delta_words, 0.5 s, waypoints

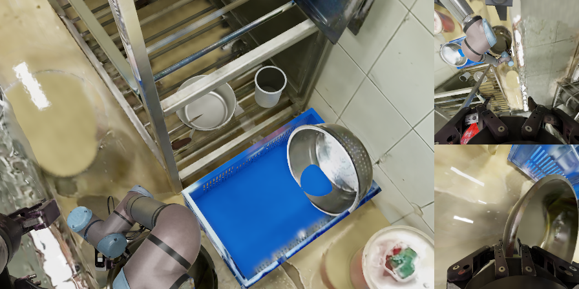R -308 1600 199, 33 91 -25, 72 -41 -56, 36. L -318 698 152, -16 87 47, -95 0 -33, 87. Camera 1682, 0 93 36, 100 0 0

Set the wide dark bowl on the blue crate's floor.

R right 1 down 4 near 1 tipaway 0 close 1
